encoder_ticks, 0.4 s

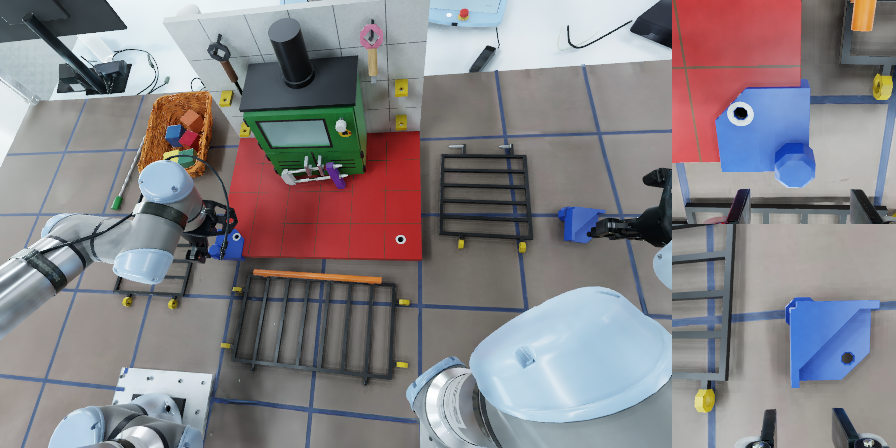R joints 36 -83 117 -123 -69 -51, 459 -613 125, 25 22 -94, -1 -97 -23, 36. L joints -97 -91 -122 -59 104 84, 418 259 136, 0 26 -97, -100 0 0, 63. Camera 160 -198 895, 37 18 -91, 7 -98 -16
2462,1102,3382,645,1260,1466,36,947,1012,664,1376,3233,3005,63

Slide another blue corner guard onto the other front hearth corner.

2484,1155,3405,567,1259,1489,36,947,1012,664,1376,3233,3005,62
